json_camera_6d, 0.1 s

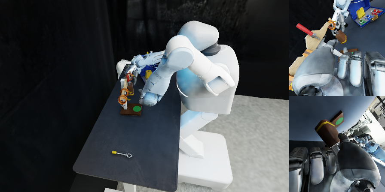R -118 -94 1361, 5 100 3, 100 -5 7, 58, tips -61 -58 201, -57 -126 201, -27 -76 98, -7 -80 92, 11 -87 83. L -22 -18 1167, -16 -54 83, 15 82 56, 33, tips -49 75 197, -48 117 197, -22 76 100, -3 78 94, 16 85 83. Camera 973, 0 -74 -67
{"right": {"position": [-0.118, -0.094, 1.361], "rotation": [-0.070, -0.025, 0.997, 0.997, -0.048, 0.068], "gripper": 0.058, "thumb": [-0.061, -0.058, 0.201], "index": [-0.057, -0.126, 0.201], "middle": [-0.027, -0.076, 0.098], "ring": [-0.007, -0.080, 0.092], "little": [0.011, -0.087, 0.083]}, "left": {"position": [-0.022, -0.018, 1.167], "rotation": [0.976, -0.214, 0.047, 0.152, 0.816, 0.558], "gripper": 0.033, "thumb": [-0.049, 0.075, 0.197], "index": [-0.048, 0.117, 0.197], "middle": [-0.022, 0.076, 0.100], "ring": [-0.003, 0.078, 0.094], "little": [0.016, 0.085, 0.083]}}

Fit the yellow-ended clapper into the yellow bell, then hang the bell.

{"right": {"position": [-0.118, -0.094, 1.361], "rotation": [-0.071, -0.023, 0.997, 0.996, -0.049, 0.069], "gripper": 0.061, "thumb": [-0.061, -0.058, 0.201], "index": [-0.057, -0.126, 0.201], "middle": [-0.027, -0.076, 0.098], "ring": [-0.007, -0.080, 0.092], "little": [0.011, -0.087, 0.083]}, "left": {"position": [-0.026, 0.002, 1.120], "rotation": [0.989, -0.137, 0.050, 0.098, 0.879, 0.467], "gripper": 0.036, "thumb": [-0.049, 0.075, 0.197], "index": [-0.048, 0.117, 0.197], "middle": [-0.022, 0.076, 0.100], "ring": [-0.003, 0.078, 0.094], "little": [0.016, 0.085, 0.083]}}
